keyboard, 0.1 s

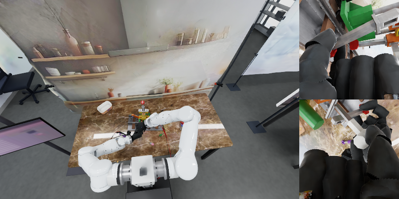R -109 1090 506, 2 100 0, 100 -2 -2, 18, tips 13 -127 205, 18 -156 188, -24 -127 100, -12 -128 91, 9 -120 81. L -136 1201 554, 2 43 90, 98 -17 6, 10, tips -15 134 199, -9 145 188, -28 125 101, -16 123 93, 2 118 87. Camera 1262, -2 79 62, 100 2 0

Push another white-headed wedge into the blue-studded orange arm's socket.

R> x18 L> d2 w1 x10
